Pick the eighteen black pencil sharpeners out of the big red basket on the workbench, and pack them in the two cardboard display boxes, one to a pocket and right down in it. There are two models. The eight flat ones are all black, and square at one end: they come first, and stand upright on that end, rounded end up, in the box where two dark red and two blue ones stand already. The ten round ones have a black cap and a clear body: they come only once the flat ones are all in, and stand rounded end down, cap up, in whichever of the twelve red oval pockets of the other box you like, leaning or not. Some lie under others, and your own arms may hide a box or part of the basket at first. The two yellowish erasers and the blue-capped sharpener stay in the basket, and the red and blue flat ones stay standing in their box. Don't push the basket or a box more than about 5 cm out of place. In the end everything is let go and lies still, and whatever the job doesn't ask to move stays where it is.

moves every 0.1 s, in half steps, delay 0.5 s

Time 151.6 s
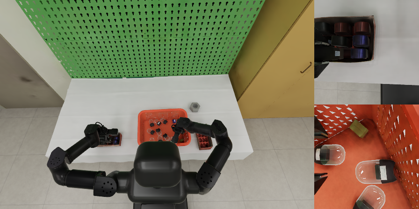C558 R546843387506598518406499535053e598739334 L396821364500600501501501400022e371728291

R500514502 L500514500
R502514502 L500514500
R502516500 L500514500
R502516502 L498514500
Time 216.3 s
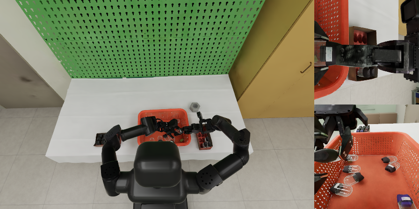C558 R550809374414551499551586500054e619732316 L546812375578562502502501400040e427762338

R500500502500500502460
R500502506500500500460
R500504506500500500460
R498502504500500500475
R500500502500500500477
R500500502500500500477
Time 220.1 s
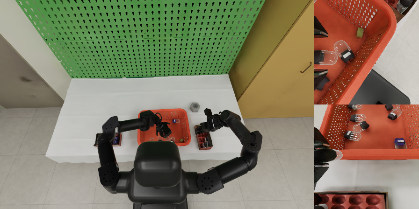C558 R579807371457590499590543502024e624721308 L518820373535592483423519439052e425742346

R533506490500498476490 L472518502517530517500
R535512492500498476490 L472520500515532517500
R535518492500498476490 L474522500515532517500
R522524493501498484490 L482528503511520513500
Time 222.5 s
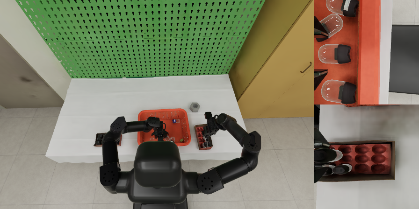C558 R598818368500600500600500504024e625722307 L505839373500600501400500494052e434744347

R496514500 L500516498
R498514500 L502516496
R502516500 L502516496
R502516500 L502516496
R502514500 L502516496e502520494
R502514500 L502518498e500522494
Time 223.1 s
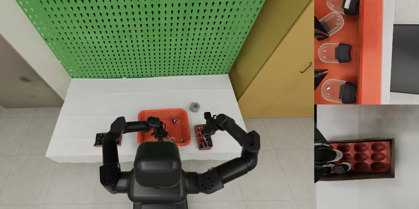C558 R598819368504600501600496502024e624723308 L504840374500600501400500494052e434745347

R504514500 L502518496
R504516500 L500516498
R504514500 L504514496
R504514500 L502516496
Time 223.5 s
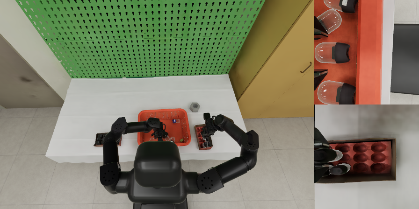C558 R597822368504600500600496502024e624724309 L504843374500600501400500494052e435746346

R506514500 L502518496
R506514500 L502518496
R508514503 L502516496e503520492
R508514503 L502516496e501522492
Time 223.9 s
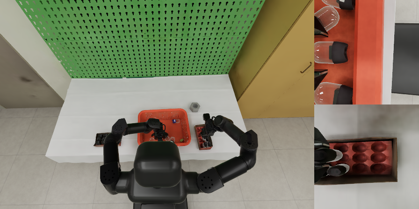C558 R598824368504600500600496502024e623725310 L504846374500600501400500494052e435749345

R506514500 L502516496
R506514500 L500516498
R506514500 L504510498
R506514500 L502504496
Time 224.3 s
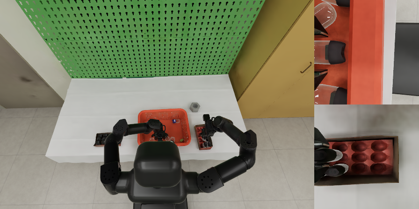C558 R598827368504600500600496502024e623725310 L504849374500600501400500494052e436751345

R504514500 L502502496
R504514500 L502502498
R504514500
R504516500 Le496512494
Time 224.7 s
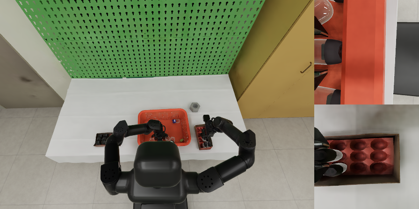C558 R599830368504600500600496502024e623726311 L504851374500600501400500494052e436754344

R504510500 Le496512494
R504504500
hold
hold
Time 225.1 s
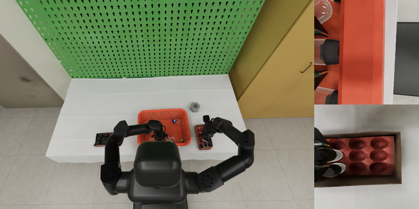C558 R599833368504600500600496502024e622727312 L504852373500600501400500494052e437754344

hold
hold
hold
hold
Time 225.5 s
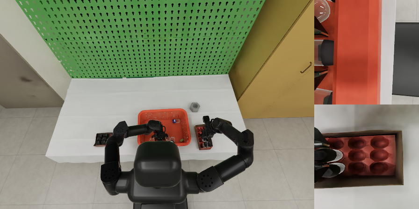C558 R599834368504600500600496502024e622728312 L504852373500600501400500494052e436755343

hold
R500500500500500500532 L500500500500500500460
R500500500500500500532 L500500500500500500460
R500500500500500500527 L500500500500500500460
R500500500500500500510 L500500500500500500460
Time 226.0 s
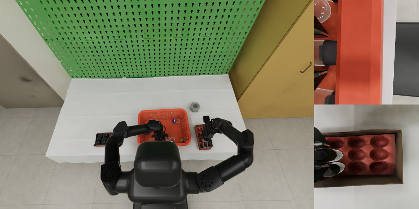C558 R600834368504600500600496502024e622728312 L504852373500600501400500494052e436755343

L500500500500500500460
L500500500500500500460
hold
hold
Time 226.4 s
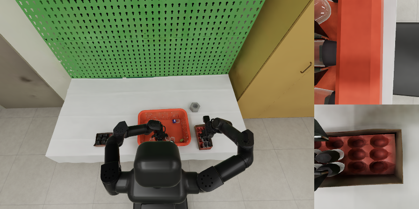C558 R600834368504600500600496502048e622728312 L504852373500600501400500494040e436755343

R500474500
R500448500
R494422506 L502466500
R489410507504500504500 L502430498498498498490
R474422506509502515500 L522422503495486490490
R460438503512504523500 L536434506491476483490
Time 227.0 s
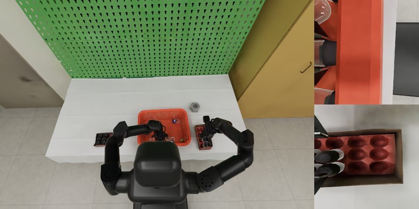C558 R600834368504600500600496502054e622727312 L504852373500600501400500494040e436755343

R452458499512504527500 L544454503489472481490
R450468501512506529500 L544466501489472479490
R450474499512506527500 L542472497487472479490e491524487
R450474497512506527500 L544472499487472479490e493526487
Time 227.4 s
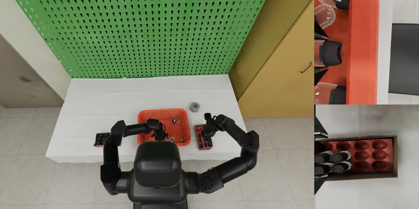C558 R598820368502600501600498501054e624723308 L505844373501600499400501492040e433753344

R450474495512506527500 L544474497485470479490
R452474495512506527500 L546474497487470479490
R450476495512504527500 L544472497487472479490
R450476497512504527500 L546472495487472479490
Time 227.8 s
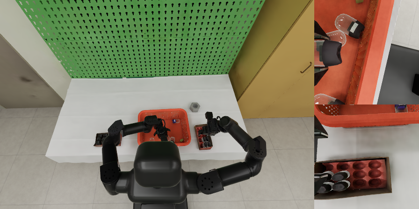C558 R589812368483598509599517498054e628723299 L513835374515599493405512472040e431753343

R452476495510506527500 L544472499487470479490
R452476495510506527500 L544472497487472479490
R450476495512506527500 L544472499487472479490
R450476493512506527500 L544472497487472479490
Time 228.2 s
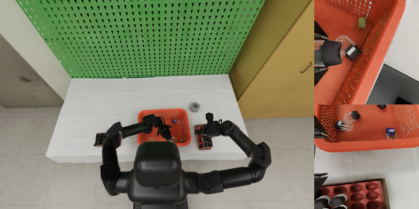C558 R579807368465592519593536496054e631724292 L521830374531595489416522451040e430757341

R450486493510504525500 L546470497487472479490
R450492497508504523500 L548470495487472479490
R452510503505502514500 L546470495487472479490
R457524507501500508500 L540474495487476481490
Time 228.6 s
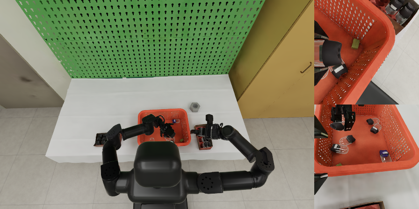C558 R569802368449581528584554496054e632725285 L530824375546588489432527432040e429761339

R466522506 L530480494491484485490
R476520504 L522486495495488490490
R481518509 L520488495495490492490
R483518507 L518488497496492494490
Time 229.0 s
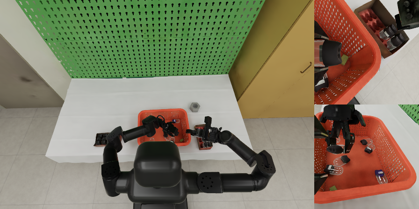C558 R559799368438569536574567498054e632726282 L538819375560580494452529417040e430765337

R488516505 L516490497496494494490
R490514503e497512508 L514490497496494494490
R490512503e498512506 L512492497498494496490
R490512503 L512492497498494496490
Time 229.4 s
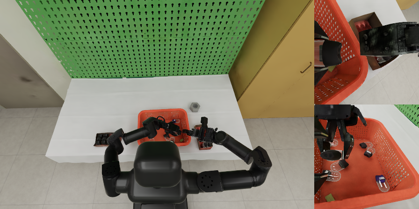C558 R553803370436567537572569499054e632727287 L543815375567574497465528410040e431769335

R490512503 L512490497498494494490
R494506506 L510492497
R496502502 L506496496e500494506
L504496496e500492506
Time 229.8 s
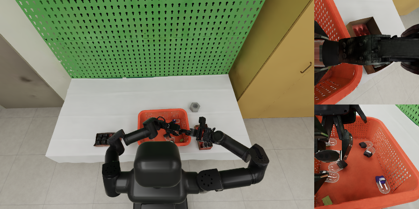C558 R550806371436567536572569499054e631728291 L545814375570572499471527408040e432771334

hold
hold
hold
R500500500500500500460
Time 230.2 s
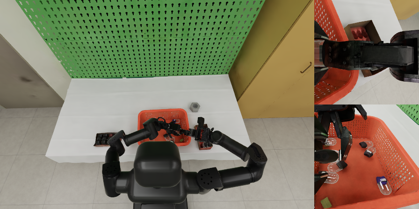C558 R548807372436567536572570499054e630729292 L547813375571570500475526407040e433772333

R500500500500500502460
R498500500500500502460
R500500500500500500475
R500498500500500500477
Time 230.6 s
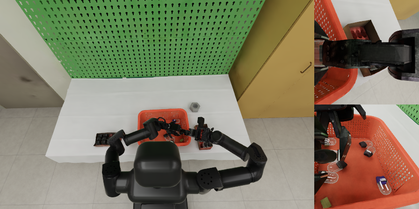C558 R549808372436567536572569499054e630729293 L547813375572570500475526407040e432771333

R500498500500500500477
R500498502500500500477
R498498500
R500498500 L500500500498500500514
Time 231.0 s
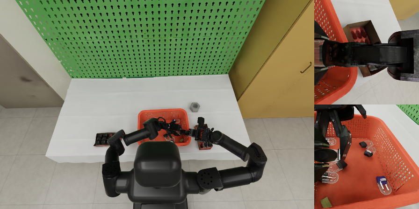C558 R549808372435567536572570499024e630729293 L547813375572570500475527407040e432771333

L500500500498500500514
L500500500500500500512
hold
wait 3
L478484501500502502500
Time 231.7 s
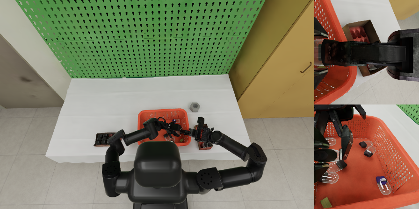C558 R548808372436567536572570498024e630729293 L547813375572570500475526407051e432771334

L456466501500504502500
R512492497 L440466502506512506500
R523482492500500498490 L436480500509520513500
R538482497497500490490 L440502498513526517500
R546486501495496484490 L446514498513530519500
R551490513493496482490 L448522497513530521500
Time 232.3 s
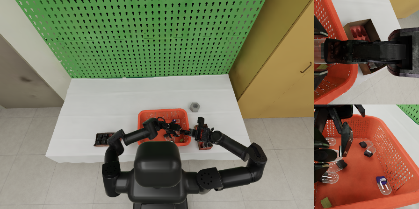C558 R549807372436567536572570498024e630729292 L544811374571570499473526407052e430770334

R553494518491496479490 L448522500513530521500
R551498517492496477490 L448522499513532521500
R551498519492496475490 L448522500513530521500
R551500517492494477490 L448522499513530521500
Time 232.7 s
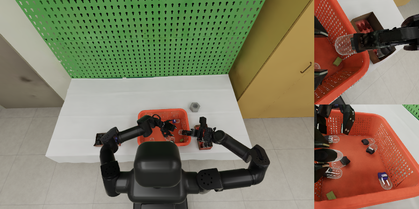C558 R554805370438571533575566498024e631728290 L533808373564576493456528415052e422764336

R551498519493494478490 L448520499511530521500
R553502518492496477490 L448520499511530521500
R549502517492496477490 L448520499513530519500
R549504517492494477490 L448522499513530519500
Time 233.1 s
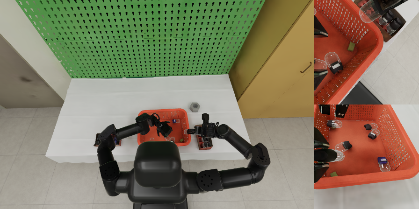C558 R564805372449582526584554497024e630726292 L523813372550586487434527430052e420758338

R549506515490494477490 L448522499513530521500
R551510513490496477490 L450520497511530521500
R549510513492496477490e484504535 L450520497511532521500
R551512513492494477490e482506535 L448520499513532519500
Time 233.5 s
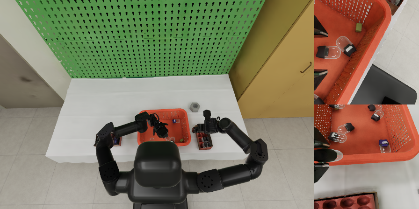C558 R574805374462591518592539497024e629724298 L513817371534593485417522449052e418754339

R549512513490494477490 L450520497513530519500
R551518513490496475490 L448522497511530521500
R547522513492496477490 L454522495511530519500
R532518508493498485490 L470516498507518513500
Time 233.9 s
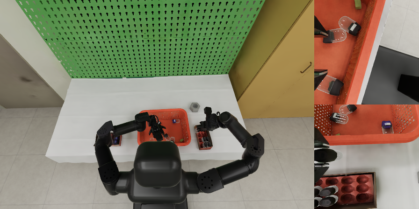C558 R584807377477597511597523499024e625723306 L503821370517598487405513471052e418750340

R516518503496498494490 L484520497502510506500
R510524501498500496490 L490526497502506504500
R508526499 L492530497502504502500
R506522500498500496490 L494526496500504502500
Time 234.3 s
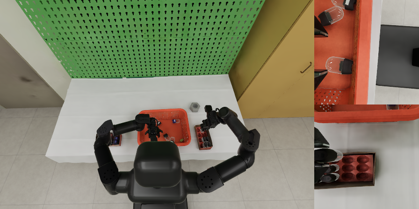C558 R594809379493600504600507502024e622723312 L492825369501600494400501494052e417748341

R508518501 L494522496
R506516500 L496518498500502502500
R506514498 L496518498
R506514498498500498490 L496516498502504502500
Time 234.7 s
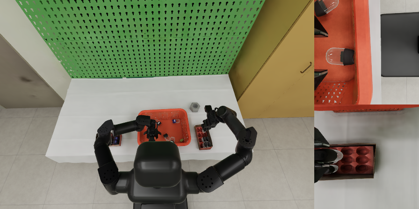C558 R598813380497600501600502503024e620724316 L489829369496600497400496501052e417748341

R506514500 L496516496
R504512500 L498512496e500514496
R504508498 L500508496
R502504498 L500504498
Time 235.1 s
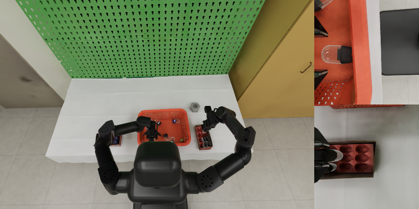C558 R598815380499600501600501504024e619725317 L488833369494600497400495503052e418749341

R502504498
R502504498
R502504498
hold
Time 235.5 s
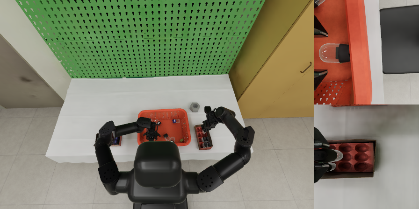C558 R599817380499600500600501504024e618726317 L487835369494600498400494505052e418750341

hold
hold
hold
R502506502500500498490 L500506500
R504510502 L500512502502502498500
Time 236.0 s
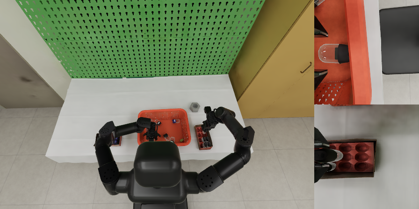C558 R599818380500600500600500504024e618726317 L487836369494600498400494505052e418751340

R504514502 L502514504
R502516500 L500514502500500498500
R500516500 L500516502
R500516500 L500516500502502498500
R500514500 L502516498
R500514500 L502516496
R500514500 L500516496
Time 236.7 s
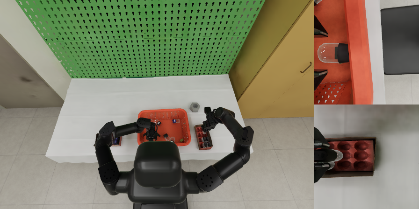C558 R600820381501600500600499504024e618726318 L487838369494600499400494505052e418752340

R500516500 L502516498
R500516500 L502516498
R500516500 L502516498
R500514500 L502516498
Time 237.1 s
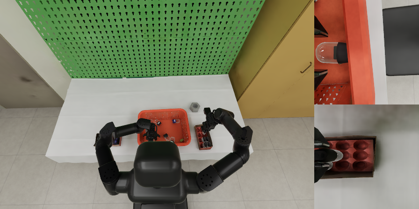C558 R600823381501600500600499504024e618728318 L486840370495600500400495506052e419753340

R500514500 L502516498
R500516500 L502516496
R500516500 L502516496
R500516500 L502516498
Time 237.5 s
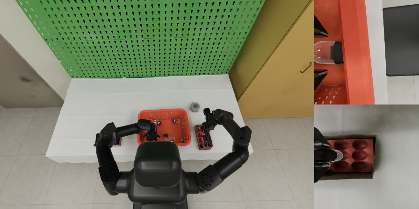C558 R600826381501600500600499504024e617729319 L486843370495600500400495506052e419754340

R500514500 L502516498
R500514500 L502510498
R502516500 L502504498
R500516500
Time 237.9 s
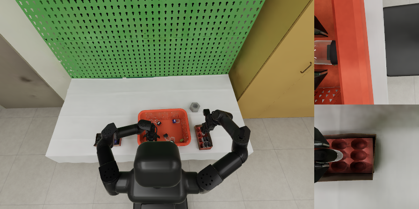C558 R600829381501600500600499504024e617730319 L486846370495600500400495506052e420755340

R500516498
R500514500
R502514500
R500516500
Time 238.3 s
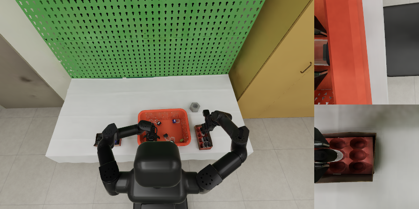C558 R600831381500600500600499504024e616731320 L486849370495600500400495506052e421756339

R500516500
R500510500
hold
hold
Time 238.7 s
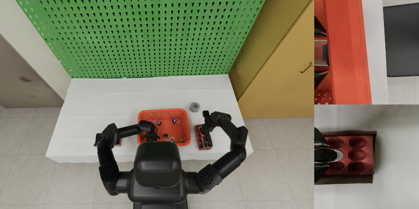C558 R600834381501600500600499504024e615732320 L486849370495600500400495506052e421756339

hold
R500500500500500498532
R500500500500500498532
R498500498500500500527
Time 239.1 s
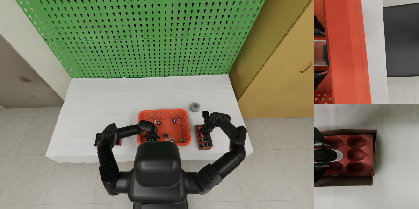C558 R600837381501600500600499504024e615733321 L486849370495600500400495506052e421756339

R498500500500500500510
hold
hold
hold
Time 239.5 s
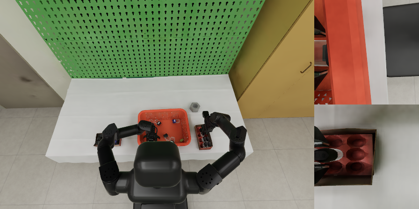C558 R600837381501600500600499503036e615733321 L486849370495600500400495506052e421756339

hold
R500464500
R500430500
R500404506
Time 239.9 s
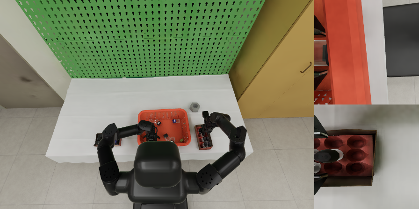C558 R600837381501600500600499504054e615733321 L486849370495600500400495506052e421756339

R497396508
R497434508
R499474508
hold
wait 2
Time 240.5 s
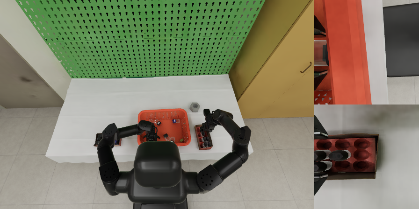C558 R600824379502600499600498503054e617729319 L486849370495600500400495506052e421756339

hold
L500468500
L500434500
L520414507500488498500
L535414514502478496500
L553446516502470496500
L559474516502466496500
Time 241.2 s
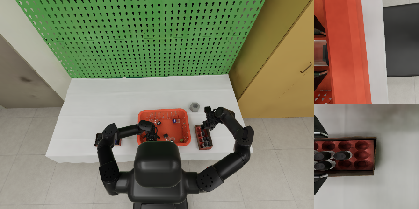C558 R600818380502600500600498503054e618726317 L486848369495600500400495506052e421755340

L566492508500466496500
L564496508500464498500
L565498510498464498500
L565498510498464496500
